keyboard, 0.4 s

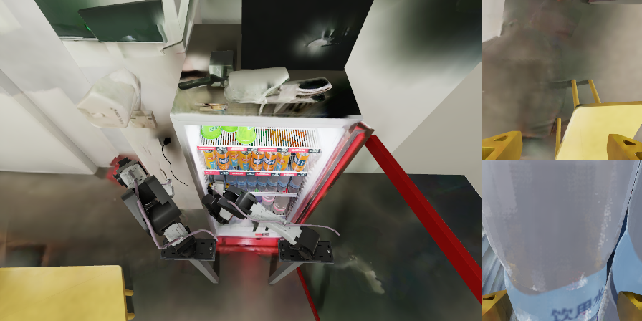R -109 1127 578, 7 21 98, 100 -1 -7, 63. L -359 891 376, 1 100 -2, 29 -2 -96, 51. Camera 1419, 0 84 55, 100 0 0

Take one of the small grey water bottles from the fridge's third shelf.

R> w6 x1 L> x1
